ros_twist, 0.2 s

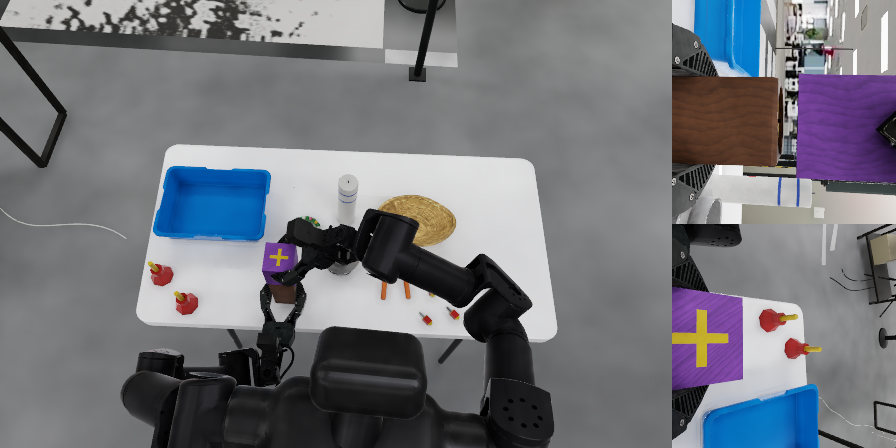R 372 201 243, -2 71 -71, 100 3 0, 73. L 377 196 92, 100 2 1, 2 -100 1, 65. Camera -26 35 1298, 44 3 -90, 9 -100 1

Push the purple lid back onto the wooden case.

right_twist: {linear: {x: -0.002, y: 0.007, z: -0.017}, angular: {x: 0.00, y: 0.00, z: 0.00}}
right_gripper: {position: 0.060}
left_twist: {linear: {x: 0.000, y: 0.000, z: 0.000}, angular: {x: 0.00, y: 0.00, z: 0.00}}
left_gripper: {position: 0.051}
